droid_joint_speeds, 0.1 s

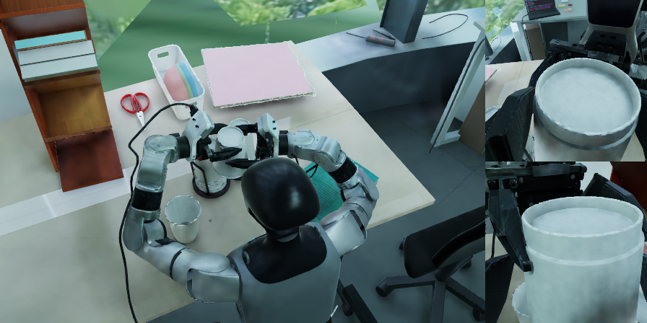R joints -47 -49 3 -25 68 43 27, 292 -10 279, 36 93 -1, 93 -36 7, 83. L joints -74 43 -13 -1 -50 53 -61, 293 -16 305, 2 -98 -19, -100 0 -8, 62. Camera -391 246 1117, 58 -25 -77, -38 -92 1

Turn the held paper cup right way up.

[-0.01, 0.00, -0.01, 0.00, 0.01, 0.01, -0.01, 0.00, 0.01, -0.01, 0.00, -0.02, 0.00, 0.01, 0.02, 0.39]
